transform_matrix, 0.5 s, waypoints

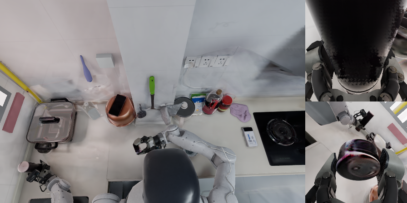R 301 134 266, -34 94 0, 72 26 64, 68. L 247 825 97, 59 81 -1, 81 -59 1, 79. Camera 76 33 1307, 46 -1 -89, -4 -100 -1
right matrix: -0.605 0.718 -0.343 0.301 -0.220 0.263 0.939 0.134 0.765 0.644 -0.001 0.266; gripper: 0.068
left matrix: -0.007 0.810 0.586 0.247 0.013 -0.586 0.810 0.825 1.000 0.014 -0.006 0.097; gripper: 0.079

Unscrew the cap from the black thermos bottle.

right matrix: -0.606 0.718 -0.344 0.301 -0.221 0.264 0.939 0.134 0.765 0.644 -0.001 0.266; gripper: 0.027
left matrix: -0.004 0.821 0.571 0.248 0.001 -0.571 0.821 0.830 1.000 0.003 0.002 0.073; gripper: 0.040
